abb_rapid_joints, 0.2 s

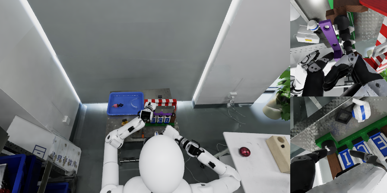R joints -29 -48 29 -134 67 -12 37, 410 -119 100, 56 4 -83, 38 87 31, 40, tips -5 104 214, -5 162 205, -15 117 145, -33 120 143, -51 125 142. L joints -81 8 -51 -89 -56 47 -84, 527 -18 182, -10 -54 -84, 97 -25 5, 16, tips 86 105 176, 87 154 180, 74 120 126, 90 121 117, 107 125 111. Camera -59 52 1117, 62 -1 -78, -1 -100 0
T_ROB_R: MoveAbsJ [-28.9,-48.1,29.4,-134.4,67.1,-12.2,36.7], vmax, fine, tool0;
T_ROB_R: g_MoveTo 40.1;
T_ROB_R: Set_thumb [-4.9,103.8,214.0];
T_ROB_R: Set_index [-4.7,161.7,205.4];
T_ROB_R: Set_middle [-15.4,116.6,145.2];
T_ROB_R: Set_ring [-33.1,120.2,143.3];
T_ROB_R: Set_little [-50.7,124.5,142.3];
T_ROB_L: MoveAbsJ [-81.0,7.8,-51.0,-88.6,-56.0,46.8,-83.7], vmax, fine, tool0;
T_ROB_L: g_MoveTo 16.4;
T_ROB_L: Set_thumb [85.9,105.4,175.6];
T_ROB_L: Set_index [86.6,153.7,179.9];
T_ROB_L: Set_middle [74.3,120.1,126.2];
T_ROB_L: Set_ring [89.8,120.7,117.3];
T_ROB_L: Set_little [107.3,124.7,110.8];

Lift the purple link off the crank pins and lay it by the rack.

T_ROB_R: MoveAbsJ [-32.7,-46.6,29.5,-132.4,63.4,-12.7,39.8], vmax, fine, tool0;
T_ROB_R: g_MoveTo 46.6;
T_ROB_R: Set_thumb [-4.9,104.3,213.9];
T_ROB_R: Set_index [-4.7,161.4,205.3];
T_ROB_L: MoveAbsJ [-79.4,13.7,-48.8,-94.6,-54.5,45.7,-85.6], vmax, fine, tool0;
T_ROB_L: g_MoveTo 0.0;
